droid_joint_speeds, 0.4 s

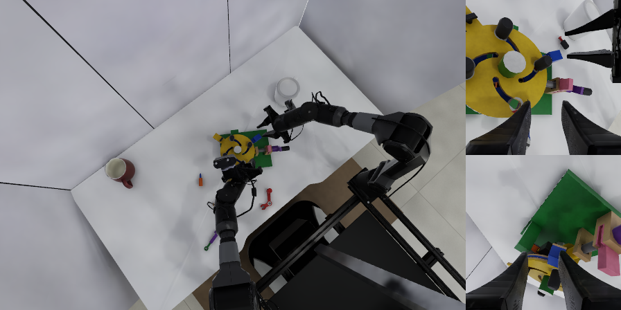R joints 17 105 -59 51 28 59, 383 -122 115, 36 48 -80, -92 4 -39, 31. L joints -31 101 -56 -74 26 52, 321 7 142, 27 -67 -69, -42 -73 55, 32. Camera 240 140 1022, 15 -12 -98, -63 -78 0

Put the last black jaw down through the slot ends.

[0.01, 0.00, 0.29, -0.41, -0.64, -0.59, 0.68, 0.00, 0.00, 0.00, 0.00, 0.00, 0.00, 0.68]
